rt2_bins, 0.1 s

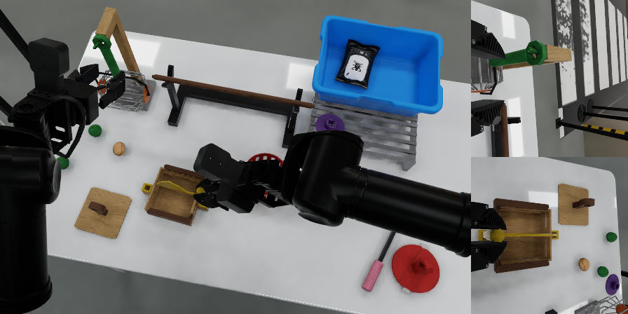R 371 140 121, 5 63 -77, 100 -10 -1, 16. L 546 360 255, 85 -5 -52, -9 -99 -5, 50. Camera 142 22 896, 39 7 -92, 18 -98 0

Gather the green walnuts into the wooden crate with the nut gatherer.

0 128 128 128 128 128 128 255 130 131 127 126 128 130 125
